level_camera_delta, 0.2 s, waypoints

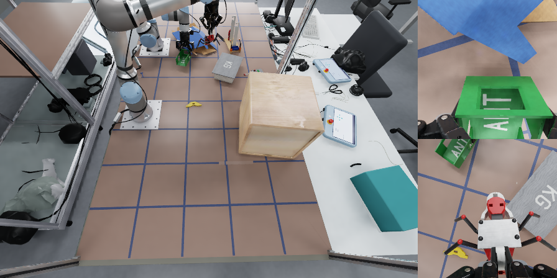R 18 608 1072, -3 100 -1, 94 3 34, 11. L -173 922 1295, -3 96 -29, 96 -5 -27, 80. Camera 993, 2 87 49, 100 -2 0

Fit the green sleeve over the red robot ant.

R500500500500500500489 L512495493495493499459
